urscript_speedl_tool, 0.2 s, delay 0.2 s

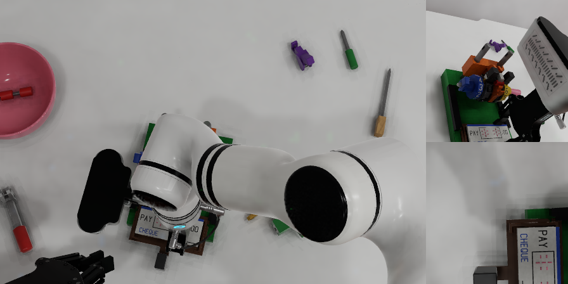R -40 993 185, 1 100 0, 22 -1 97, 39. L -136 864 119, 73 53 43, 68 -60 -42, 15. Camera 1035, 0 95 30, 100 0 0

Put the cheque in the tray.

speedl(in_tool([0.000, 0.000, 0.000, 0.00, 0.00, 0.00]), a=5) # right
rq_move(255) # right
speedl(in_tool([0.000, 0.000, 0.000, 0.00, 0.00, 0.00]), a=5) # left
rq_move(196) # left
